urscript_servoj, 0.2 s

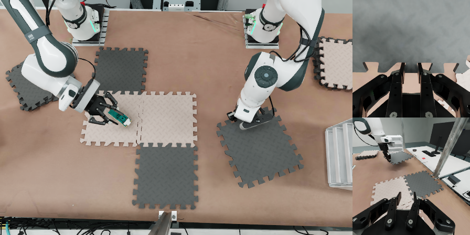R joints -22 18 46 -122 78 155 -117, 604 -203 237, 32 73 -60, 92 -40 0, 42. L joints -24 20 3 -119 1 141 -42, 557 311 125, 4 2 -100, 36 -93 0, 26. Camera 872 45 1041, -32 -2 -95, -2 100 -1
servoj([-0.3806, 0.3167, 0.7983, -2.1224, 1.3599, 2.7116, -2.0450]) # right
rq_move(133) # right
servoj([-0.4217, 0.3464, 0.0585, -2.0796, 0.0122, 2.4652, -0.7412]) # left
rq_move(180) # left

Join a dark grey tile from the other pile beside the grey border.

rq_move(132) # right
servoj([-0.3755, 0.5294, 0.0114, -1.8163, -0.0037, 2.3623, -0.5115]) # left
rq_move(255) # left
